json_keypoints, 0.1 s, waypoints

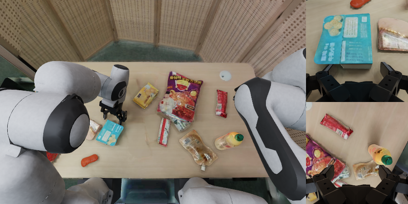R 330 -383 309, 0 0 -100, -93 -36 0, 85. L 356 190 24, -56 25 -79, 41 91 0, 85. Camera 119 -36 924, 36 0 -93, 0 -100 0
{"right": {"points": [329.9, -383.5, 429.0, 379.0, -364.7, 309.0, 281.1, -402.0, 308.9]}, "left": {"points": [423.2, 159.5, 118.9, 377.3, 237.4, 24.2, 334.4, 142.0, 24.3]}}

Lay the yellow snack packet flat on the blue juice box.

{"right": {"points": [331.1, -383.8, 428.9, 379.2, -364.3, 308.7, 281.3, -402.0, 309.2]}, "left": {"points": [443.0, 149.6, 128.0, 396.9, 227.4, 33.4, 354.1, 132.0, 33.6]}}
